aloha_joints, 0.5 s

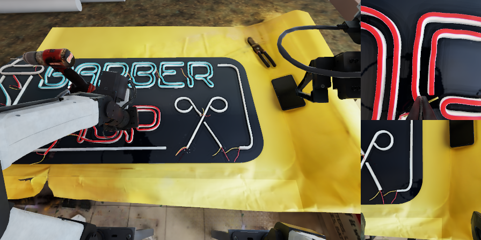R joints -12 76 98 -85 -6 -12, 267 -271 315, 46 1 -89, 2 -100 0, 98. L joints -9 95 52 -24 -5 -15, 353 191 41, 39 3 -92, 13 -99 2, 1. Camera 47 -2 566, 52 2 -86, 2 -100 -1
[-0.153, 1.660, 0.903, -0.423, -0.091, -0.267, 0.01, -0.216, 1.324, 1.711, -1.488, -0.103, -0.207, 1.00]

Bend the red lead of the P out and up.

[-0.256, 1.791, 1.108, -0.774, -0.458, -1.317, 0.00, -0.216, 1.324, 1.711, -1.489, -0.103, -0.207, 1.00]
